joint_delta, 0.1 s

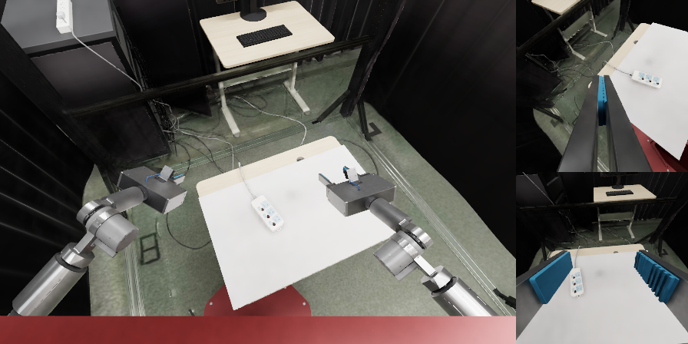R joints 100 -82 53 88 -11 -37 -150, 452 -232 393, 80 28 -53, 32 -95 -2, 74. L joints -83 -82 126 -113 11 59 -8, 447 240 379, 67 -25 -70, -47 -87 -13, 0. Torso joints 388. Base. Camera 62 0 1027, 53 0 -85, 0 -100 0

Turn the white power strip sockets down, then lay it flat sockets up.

R475485471501472552486500 L453505560491471546541500 B500500500
